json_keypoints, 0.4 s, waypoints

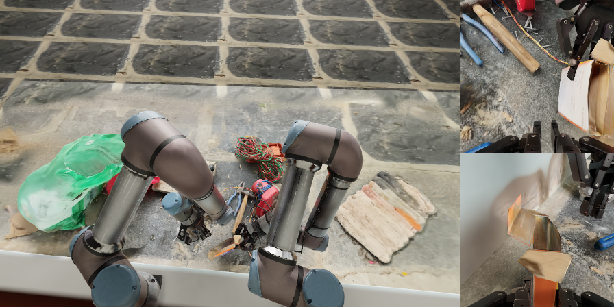R 243 -52 91, -29 71 -64, 93 37 0, 27. L 276 73 140, -8 -38 -92, -87 -42 25, 14. Camera -93 -15 1308, 57 -1 -82, 1 -100 2
{"right": {"points": [277.4, -137.5, 168.1, 221.3, -61.0, 91.0, 264.7, -43.6, 90.9]}, "left": {"points": [285.7, 119.6, 250.2, 260.8, 66.3, 144.2, 290.6, 80.5, 135.6]}}

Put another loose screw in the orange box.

{"right": {"points": [277.5, -137.6, 168.0, 233.8, -56.1, 90.9, 252.3, -48.6, 90.8]}, "left": {"points": [289.7, 231.2, 173.5, 278.0, 213.1, 54.2, 300.8, 238.8, 53.1]}}
